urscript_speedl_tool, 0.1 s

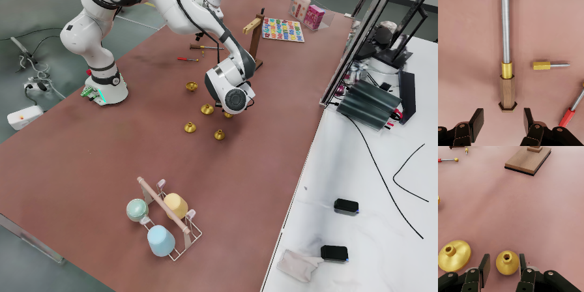R 108 766 803, 6 71 70, 100 0 -9, 41. L -80 780 1414, -39 92 -3, 7 0 -100, 57. Camera 859, 6 80 59, 100 -7 0

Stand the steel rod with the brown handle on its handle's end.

speedl(in_tool([0.000, 0.000, 0.000, 0.00, 0.00, 0.00]), a=5) # right
rq_move(137) # right
speedl(in_tool([0.013, -0.001, 0.069, 0.00, 0.00, 0.00]), a=5) # left
rq_move(90) # left
